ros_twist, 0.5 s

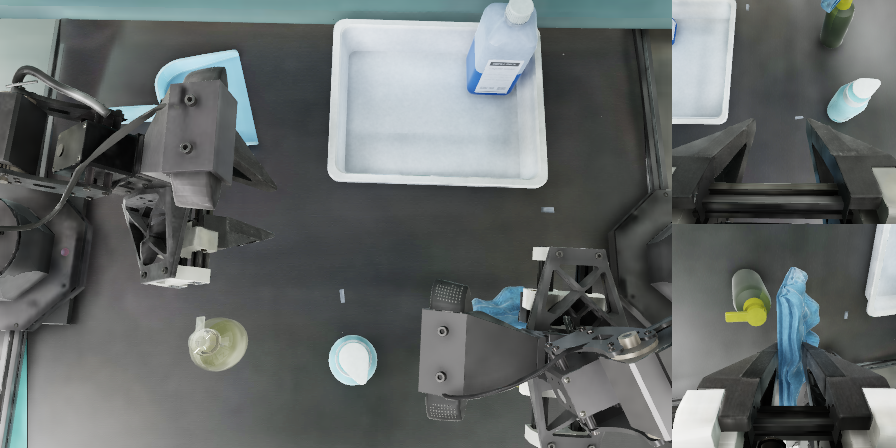R -107 -166 262, 23 0 -97, 97 -3 23, 13. L -15 76 307, 0 -69 -73, -100 0 -1, 38. Camera -160 5 803, 26 1 -97, 2 -100 -1

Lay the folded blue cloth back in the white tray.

right_twist: {linear: {x: 0.118, y: 0.069, z: -0.059}, angular: {x: 0.00, y: -0.17, z: -0.01}}
right_gripper: {position: 0.000}
left_twist: {linear: {x: 0.000, y: 0.000, z: 0.000}, angular: {x: 0.00, y: 0.00, z: 0.00}}
left_gripper: {position: 0.038}
